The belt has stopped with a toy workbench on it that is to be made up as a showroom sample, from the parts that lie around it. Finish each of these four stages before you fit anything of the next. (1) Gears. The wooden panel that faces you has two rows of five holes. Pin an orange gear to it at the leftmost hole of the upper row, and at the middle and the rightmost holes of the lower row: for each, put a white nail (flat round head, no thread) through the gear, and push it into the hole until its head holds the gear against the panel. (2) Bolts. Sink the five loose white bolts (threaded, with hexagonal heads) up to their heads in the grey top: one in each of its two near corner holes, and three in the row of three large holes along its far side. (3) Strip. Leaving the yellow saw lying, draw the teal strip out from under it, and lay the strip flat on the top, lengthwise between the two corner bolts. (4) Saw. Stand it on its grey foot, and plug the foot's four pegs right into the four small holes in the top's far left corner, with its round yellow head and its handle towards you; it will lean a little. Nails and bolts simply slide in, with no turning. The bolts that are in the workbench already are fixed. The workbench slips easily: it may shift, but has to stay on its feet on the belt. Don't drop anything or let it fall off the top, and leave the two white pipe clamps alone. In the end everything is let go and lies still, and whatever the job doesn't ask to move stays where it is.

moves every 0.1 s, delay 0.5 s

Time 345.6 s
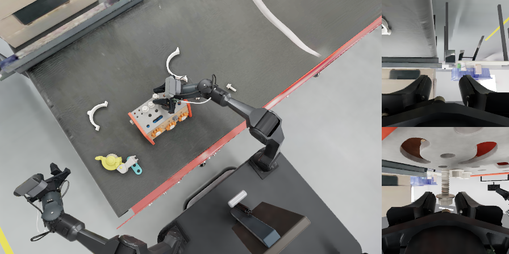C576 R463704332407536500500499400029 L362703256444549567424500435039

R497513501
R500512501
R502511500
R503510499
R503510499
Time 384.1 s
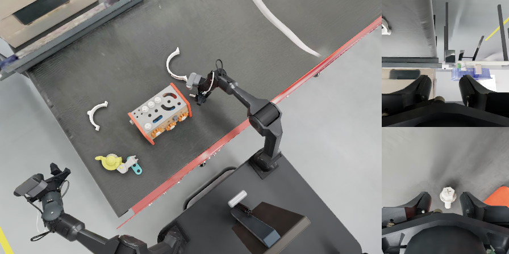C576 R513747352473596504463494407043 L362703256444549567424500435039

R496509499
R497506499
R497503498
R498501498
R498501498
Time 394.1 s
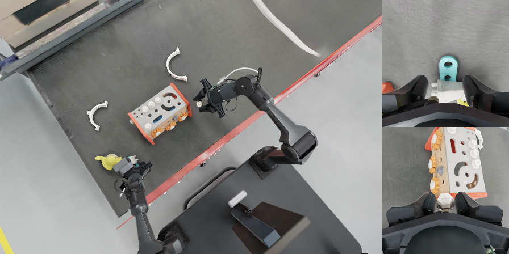C576 R508698322432573496454461580029 L440743257479593530424503436048

R464494512481515508490 L497512495495502501500
R467496512483513508490 L497512495495502501500
R472496510486511507490 L497512495495503501500
R480500507491507506490 L497511495495502502500
R486502504495504505490 L497511495495502502500
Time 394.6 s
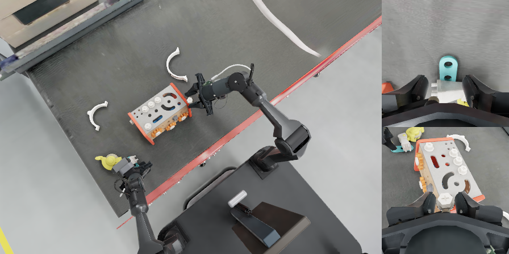C576 R498695325425566494475481595029 L440743257479593530424504436048

R489503503498503504490 L497512495495502501500
R490505502498502503490 L497512495495502501500
R491506502499501503490 L497511495495503501500
R491506501499501503490 L497511495495502502500
R492506501499501503490 L497511495495502502500
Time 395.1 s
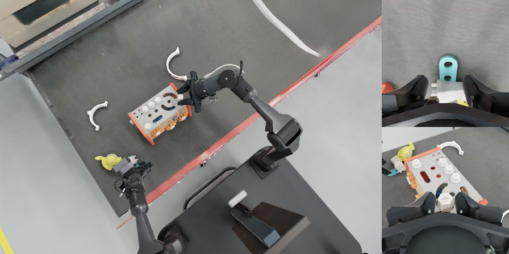C576 R490696328422562494490498600029 L440743257479593530424503436048

R492502501499501503490 L497511495495502501500
R493500501499501503490 L497512495495502501500
R493498501499501503490 L497512495495503501500
R493497501499500503490 L497511495495502501500
R493497500500500503490 L497511495495502502500
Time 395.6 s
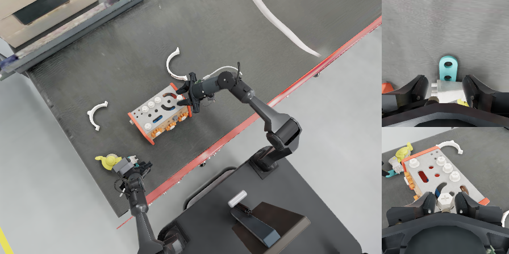C576 R489699328421561494492499600029 L440743257479593530424503436048

R493497500500500503490 L497511495495502501500
R494496500500500503490 L497512495495502501500
R494496500499501503490 L497511495495502501500
R494496500499501503490 L497511495495502501500
R494496500499501503490 L497511495495502501500
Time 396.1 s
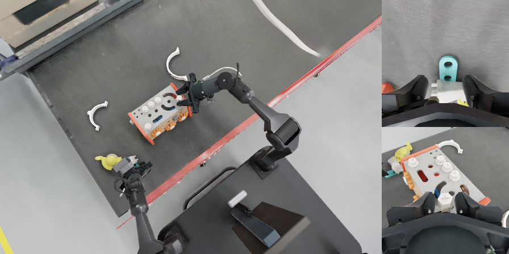C576 R488700329421561494492500600029 L440743257479593530423503436048

R494496500499501503490 L497511495495502501500
R494496500499501503490 L497511495495502501500
R494496501499501503490 L497512495495502501500
R494496500500501503490 L497509495496502501500
R494495500500501503490 L498506496497502502500
R494495500499500503490 L498505497498502502500
R494495500499500503490 L499504497
R494495500 L499504497
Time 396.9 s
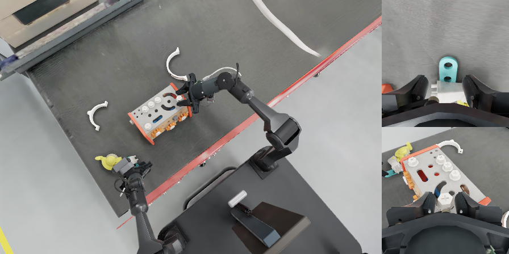C576 R488701329421561494492500600029 L440744257479594529424503436048

R494495499 L499504497
R494495499 L498504498
R494495499 L498503498
R494495499 L498503498
R494495499 L498503498
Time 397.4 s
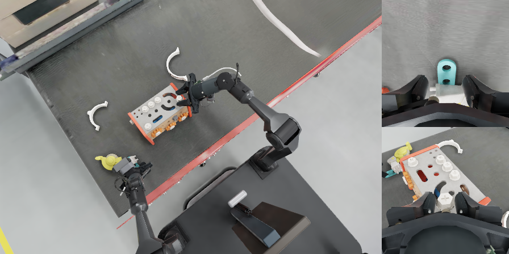C576 R488701329421561494493500600029 L440745256479594528423502436048

R494496500 L498503498
R496497501 L498503498
R497497501 L499503498
R498498501 L500503498
R498498501 L500502499
R499498501
R499498501
R499498501
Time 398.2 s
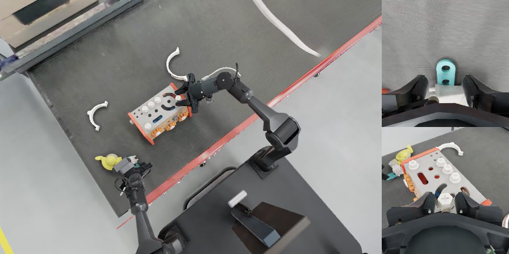C576 R487700328420559493492501600029 L440745256479594527422501437048

R499498501
R499498501
R499498500
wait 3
R499503500
R498506500
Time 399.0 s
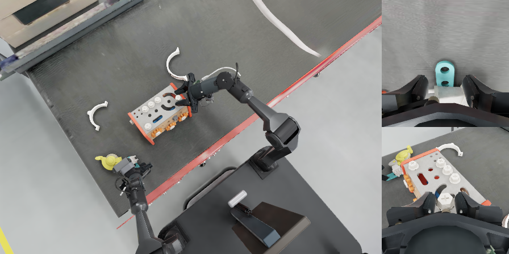C576 R487700329420559493492501600029 L439746256479594527422500437048

R499509500
R499512500
R500513500
R500514500
R500511499
R500508499
R501505499
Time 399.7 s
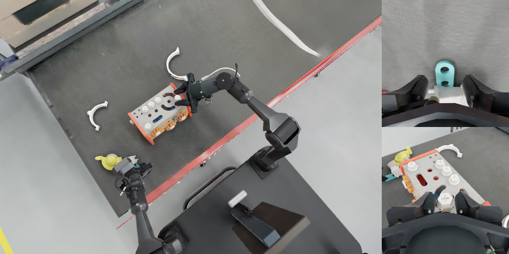C576 R486700329419558494493500600029 L439746256478594527422500437048

R501504498
R501504498
R501504499
R501504499
R501504498
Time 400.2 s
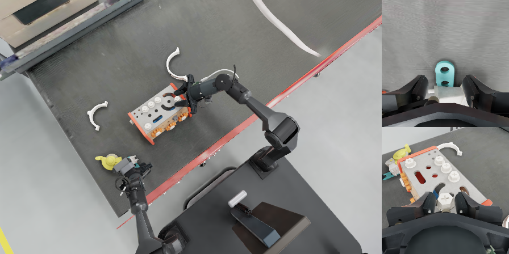C576 R486703329419558494493500600029 L439746256478594527422500437048

R501504498
R501504498
R502504498
R502504499
R501503499
R501502499
R501502499
R501502499
R501502499
R501502499
R501502499
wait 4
R501503500
R501506500
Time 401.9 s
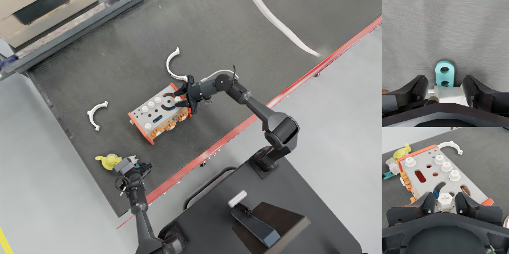C576 R486704329419559494493500600029 L439746256478594527422500437048

R501508500
R500509500
R499507500
R500507499
R499507500
R497505500
R496505500
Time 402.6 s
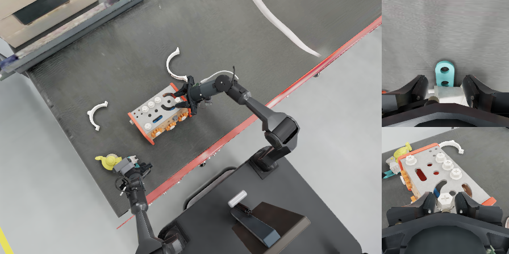C576 R486706328419558494492500600029 L439746256478594527422500437048

R495504500
R498503500
R500504500
R502504499
R503505500
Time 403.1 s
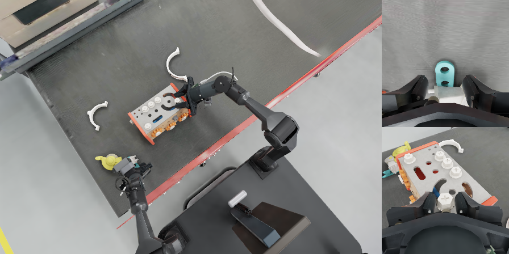C576 R486708329419558494493501600029 L439746256478594527422500437048

R502503500
hold
hold
hold
hold
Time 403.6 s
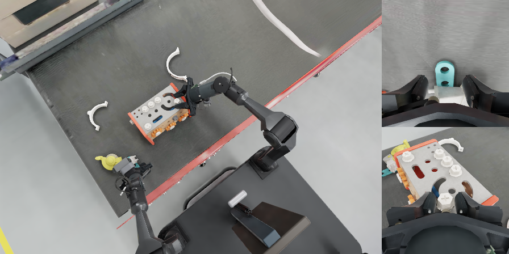C576 R485709329419559494493500600029 L439746256478594527422500437048

hold
R501502499
R501505499
R502508499
R501508499
R501506500
R500503500
R500501500500500500514
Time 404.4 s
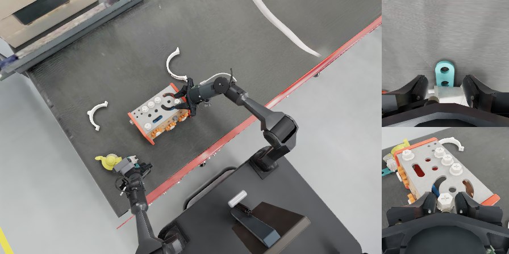C576 R485710328419559494492500600029 L439746256478594527422500437048

R500501500500500500511
R500501500500500500509
hold
hold
hold
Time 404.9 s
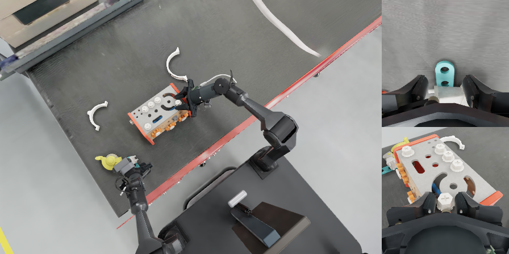C576 R486712328419558493492500600029 L439746256478594527422500437048

R506491501
R511480501
R517473506500502500500
R521467510501503500500
R524469518501505501500
R526473525501508501500
R522480523501507501500
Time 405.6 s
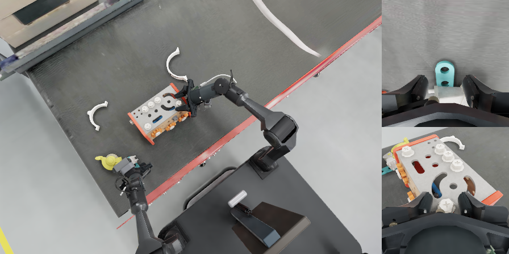C576 R486712329419558494493501600039 L439746256478594527422500437048

R523484525501508501500
R523485526501509501500
R524486527501509501500
R517488519501506501500
R514495515501505500500
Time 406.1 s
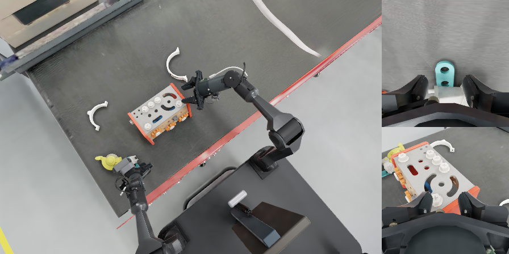C576 R494703335418558499500501600039 L439746256478594527422500437048

R511501512500504499500
R511504511500504499500
R510505510500504499500
R509506509500503499500
R508505509
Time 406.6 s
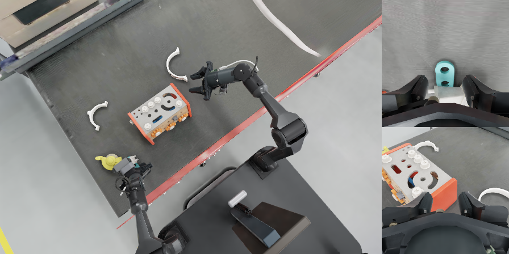C576 R502699345418557508510500599039 L439746256478594527422500437048

R507504510501503499500
R506505509500503499500
R506506509500503499500
R505506508
R504505507
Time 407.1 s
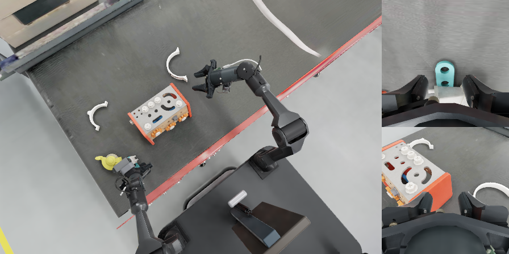C576 R506701348419558511514501599039 L439746256478594527422500437048

R502504505
R501504504
R501504504
R501503504
R501503504
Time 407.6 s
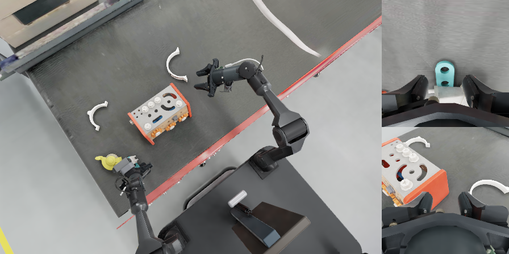C576 R508702350420558513516500599039 L439746256478594527422500437048

R501503504
R501503504
R501503504
R501502503
R501501502
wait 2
L499505502
L498510503
L497512504500499500500
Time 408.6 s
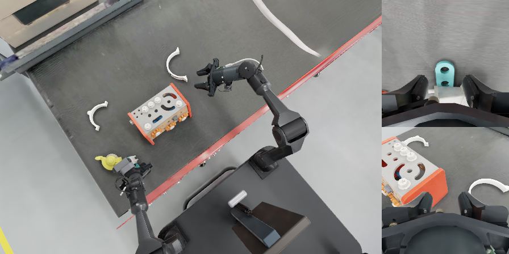C576 R508703351420559513517501599039 L439746256478594527422500437048

L497511504
L498508503
L498507503
L498507502
L498507502
L498506502
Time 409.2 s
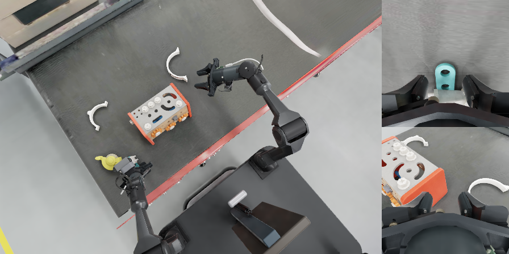C576 R508703351420559514517500599039 L439749257479594526422500437048

L498504501
L499501501
hold
hold
hold
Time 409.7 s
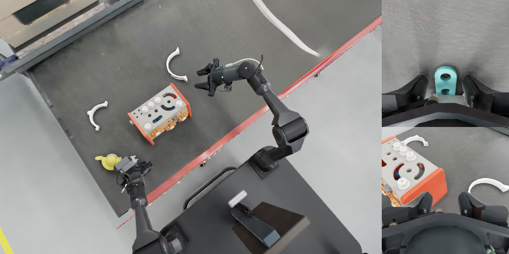C576 R508703351420559514517500599039 L438752258479594526423500437048

L499500500
L499501500
L499501500500500500460
L500501500500500500460
L500501499500500500465
L500501499500500500468
L500501499500500499468
L500501499500500499468
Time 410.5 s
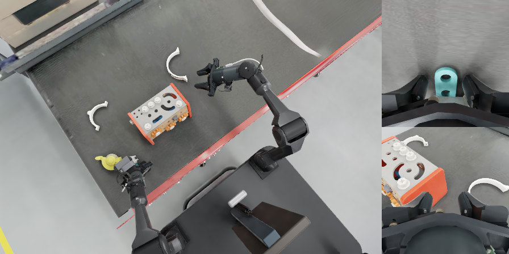C576 R508703351420559514517500599039 L438753258478594526423500437042

L504502494
L508502488
L512502484
L515502480
L515502480
L515502481
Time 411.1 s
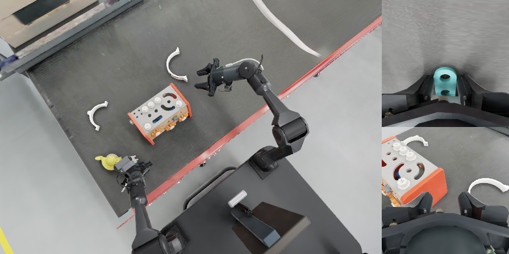C576 R508703351420559514517500599039 L438753258478594527422500437033

L514502483
L512502485
L510502487
L507501491
L506501492
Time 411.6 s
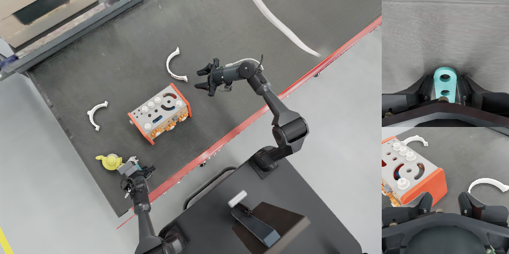C576 R508703351420559514517500599039 L442753253478594528422501437033

L506501492
L506501491
L507501491
L506501493
L504501495
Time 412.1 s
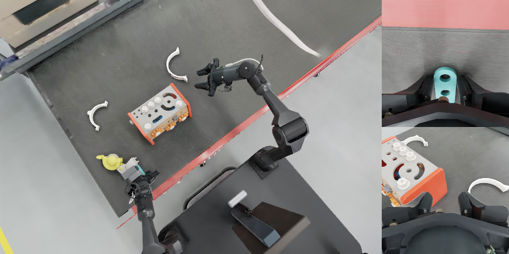C576 R508703351420559514517500599039 L446753248478594527422501437033

L502501497
L501501498
hold
hold
hold
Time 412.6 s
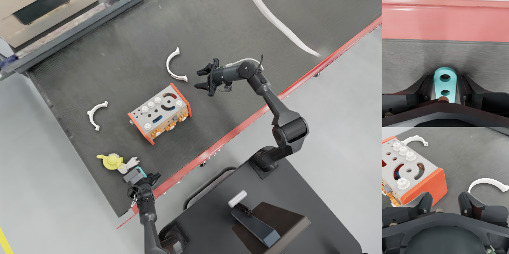C576 R508703351420559514517500599039 L448753246479594527423501437033

hold
L500486500
L500472501
L499454510501505503490
L499442519503510505490
L501435526504516507490
L503433528505519507490
L507436528505522508490
L509440528505524508490
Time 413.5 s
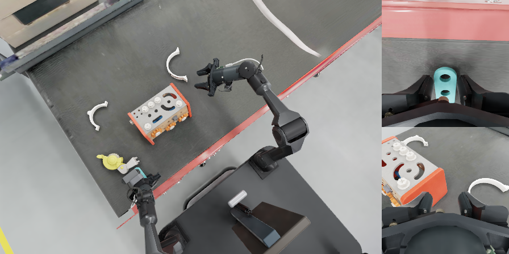C576 R508703351420559514517500599039 L448748245478594527422500437033

L511447528504524509490
L512452528504525509490
L512460529504524509490
L512467531503525509490
L512476532503523508490
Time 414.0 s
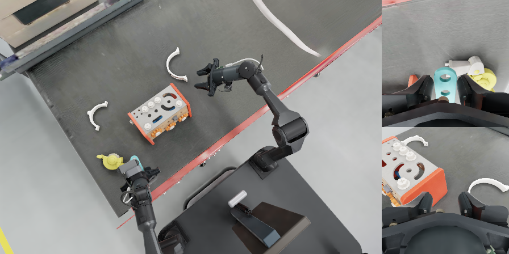C576 R508703351420559514517500599039 L448725256477590537410495456033

L511481530503520507490
L509485526503517506490
L506487518503511504490
L506488516503509503490
L506489516504508502490
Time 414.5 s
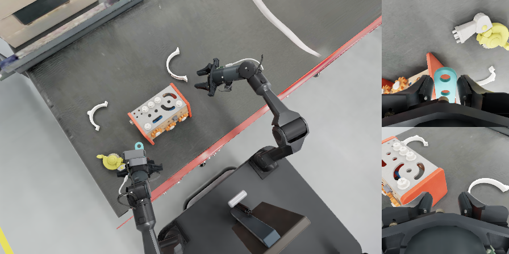C576 R508703351420559514517500599039 L452709266480586547402485487033

L506489517504508502490
L505489516504508502490
L505488516505507502490
L505488516505507502490
L506488516505507502490
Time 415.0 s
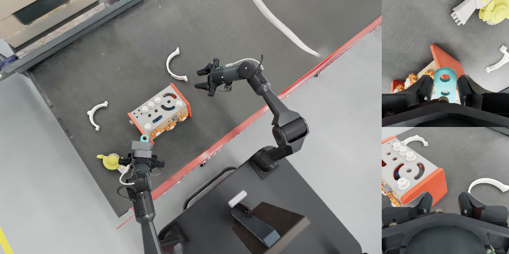C576 R508703351420559514517500599039 L455707273484585550403478506033

L505487514505505501490
L503487511506503501490
L502487509506501500490
L502488509506501500490
L502488509506501500490
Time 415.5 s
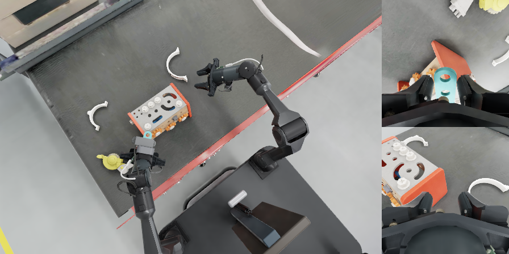C576 R508703351420559514517500599039 L456707276486585551404475516033

L502488508506501500490
L502488508506501500490
L502488508505501500490
L501488508505501499490
L501488508505501499490
L501488508505501500490
L501488507505500500490
L501488507505500499490
L501488507505500499490
L501488507505500500490
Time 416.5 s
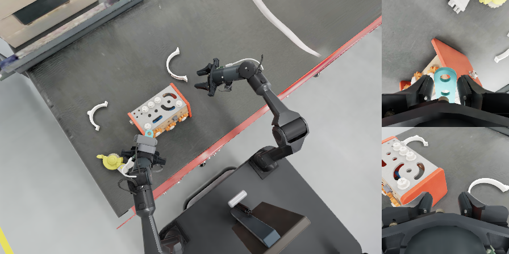C576 R508703351420559514517500599039 L457707278487585551405474519033

L501488507505500500490
L501488507505500499490
L500488507505500499490
L500487507505500500490
L500486508505500500490
L500486508505500499490
L501487507505500499490
L501488506505500499490
L501489505505500499490
L501489505504500499490
L501489505504500499490
L501489505505500499490
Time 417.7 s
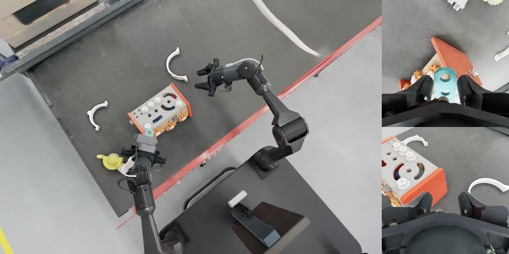C576 R508703351420559514517500599039 L457706278487584552405474519033

L501489505505500499490
L501489506505500499490
L501489506505500499490
L501489506505500499490
L501489505505500499490
L501489505505500499490
L500489505504500500490
L500489505504500500490
L499490505504500500490
L500491504504500500490
L500491504504500500490
L500491504504500500490
L500492504504500500490
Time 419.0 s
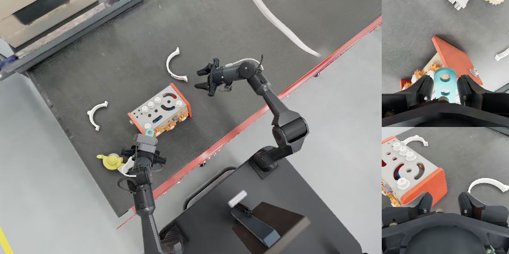C576 R508703351420559514517500599039 L457706279488584552405474519033

L500492504504500500490
L500492503504500500490
L500493503503500500490
L500493503503500500490
L500493503503500500490
L500493502503500500490
L500493502503500500490
L500493503503500500490
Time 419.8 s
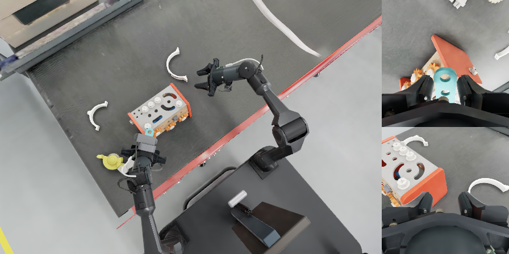C576 R508703351420559514517500599039 L457705279487584553405474519033

L500493503503500500490
L500493502503500500490
L500493503503500500490
L500493503503500500490
L500493502503500500490
L500493502503500500490
L500493503503500500490
L500493503503500500490
L500492503503500500490
L500491503503500500490
L500491503503500500490
L500491503503500500490
L500492503
L500492503
L500494502
L500494502
L500495502
L500495502
L500495502
L500495502
L500495502
L500495502
L500495502
L500496501
L500497501
L500498501
L500498501
L500497501
L499498500
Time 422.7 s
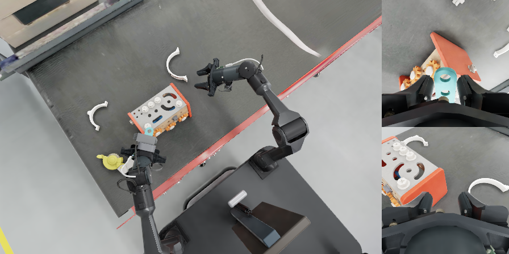C576 R508703351420559514517500599039 L457704280488583554405474519033

L499498500
hold
L504500511501507504490
L508500523502515507490
L512501532503520510490
L515503537502523511490
L517502537503523511490
L517500536503523512490
L519496533505523512490
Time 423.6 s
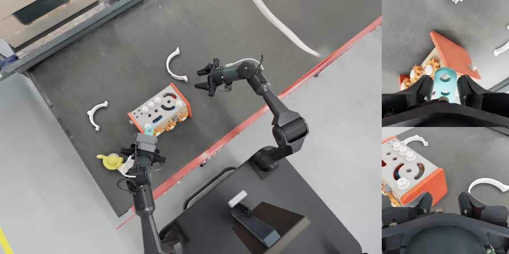C576 R508703351420559514517500599039 L457703281488582555406472521033

L520493531505522512490
L515493521504515508490
L514490518504514507490
L513489516504513506490
L513489515504512505490
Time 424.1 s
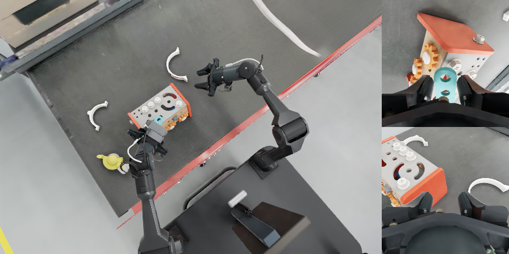C576 R508703351420559514517500599039 L462705295494580560423459548033

L510496511501508503490
L507501507498505501490
L504504504496503500490
L504505503496502499490
L503504502496501499490
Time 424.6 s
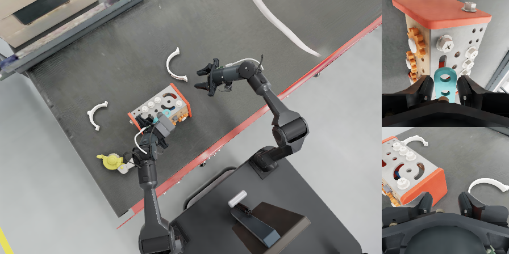C576 R508703351420559514517500599039 L466703304499577564441448561033

L502503502496501499490
L502502501496501499490
L502500499
L502497497
L502496496
